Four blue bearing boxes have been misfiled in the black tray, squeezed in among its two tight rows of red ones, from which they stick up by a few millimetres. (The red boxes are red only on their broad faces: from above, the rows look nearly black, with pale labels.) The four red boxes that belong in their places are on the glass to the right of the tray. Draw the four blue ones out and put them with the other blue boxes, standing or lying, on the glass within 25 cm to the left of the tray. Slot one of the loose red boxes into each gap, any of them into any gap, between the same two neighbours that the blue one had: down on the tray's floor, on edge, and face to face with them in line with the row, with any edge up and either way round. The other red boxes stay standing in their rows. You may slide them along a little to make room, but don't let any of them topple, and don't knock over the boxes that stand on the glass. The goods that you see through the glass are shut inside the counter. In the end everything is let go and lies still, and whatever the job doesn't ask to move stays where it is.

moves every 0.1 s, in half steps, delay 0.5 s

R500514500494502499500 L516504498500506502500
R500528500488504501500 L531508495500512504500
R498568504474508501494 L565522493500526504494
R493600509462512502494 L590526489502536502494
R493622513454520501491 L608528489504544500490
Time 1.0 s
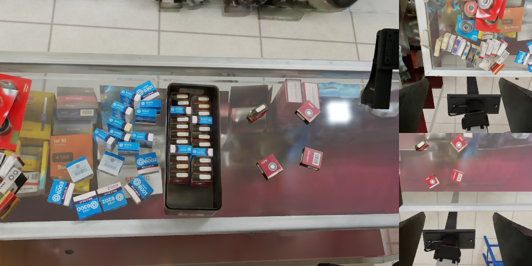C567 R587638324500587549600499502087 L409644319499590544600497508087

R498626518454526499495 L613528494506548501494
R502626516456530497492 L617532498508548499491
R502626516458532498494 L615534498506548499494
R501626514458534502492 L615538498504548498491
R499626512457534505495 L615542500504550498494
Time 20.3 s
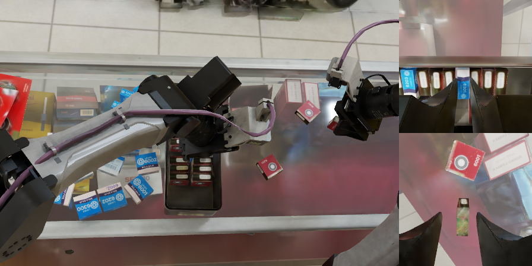C567 R597706343454586522547502588039 L529702322554584500503498400014

R507470513506502499486 L515432506507500491490
R513434528515502496490 L515422506507500491490
R515404532517502494490 L517408508509500489490
R516380536519502492490 L517402508509502489490
R513368528519502492490 L519388508509502487490
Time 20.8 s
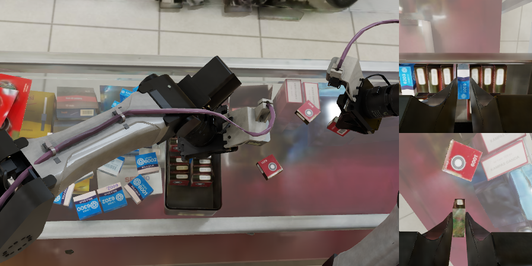C567 R598706344454586523547501588015 L529700321553585499503497400014

R512368521517502494490 L523380511512502485490
R466392496510494497490 L474404513505498490490
R422414476504484498490 L420440512496496500490
R380438457502476500490 L376476515491496505490
R356458450500472500490 L356476533498496498490
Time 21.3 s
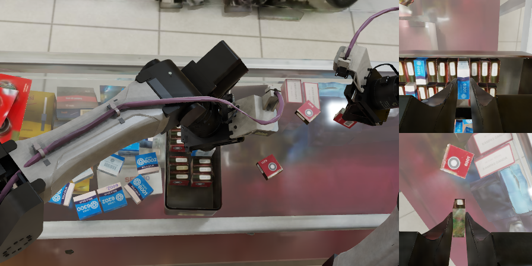C567 R599695346455586525547499588015 L529688322554584500504498400014

R353476444498472502490 L359472539505500490490
R357484445498474502490 L369474540509506487490
R360486451500476500490 L379478541512510485490
R362484453502478500490 L379484541514512485490
R364484453500480500490 L379486541514514485490
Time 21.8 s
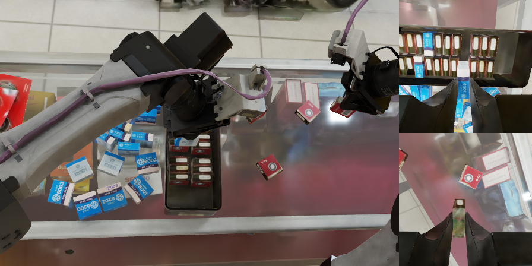C567 R582681341452585519535498594015 L514683326550587499510493401014

R368486452498480498490 L379486541514514485490
R372494454498482496490 L399498523511518487490
R376500459499484492490 L421510508509520489490
R401512463497492492490 L461518488507524491490
R425522470495498491490 L488522481507524491490
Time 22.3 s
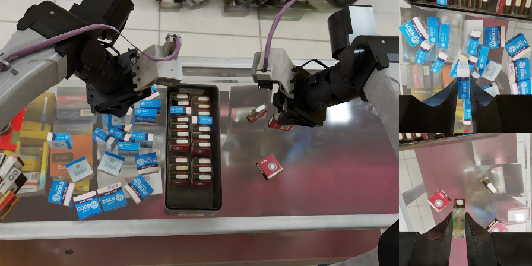C567 R548680330447585505510501600015 L481686337551586501514492401015

R467532488495508491490 L504524484507518491490
R496540498495512491490 L507522495509512489490
R510542503497510494490 L506516499509508491490
R510540503501506494490 L506514499509506495490
R507528507502504498490 L506504501509506495490
